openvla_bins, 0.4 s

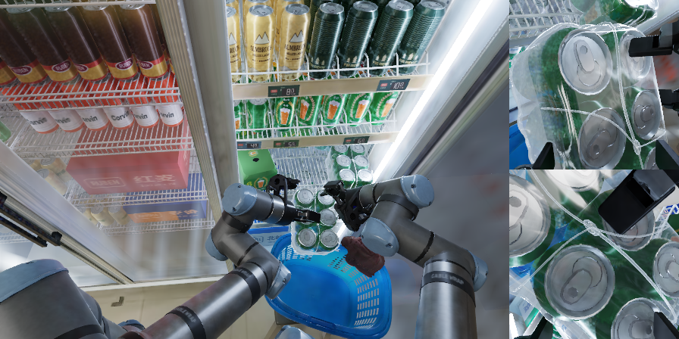R 243 117 863, -38 23 89, -57 -82 -4, 88. L 162 156 832, 66 29 69, 73 -7 -68, 88. Camera 890, 0 -60 -80

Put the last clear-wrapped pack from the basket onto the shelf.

128 122 132 127 129 127 254 128 123 131 131 125 122 255
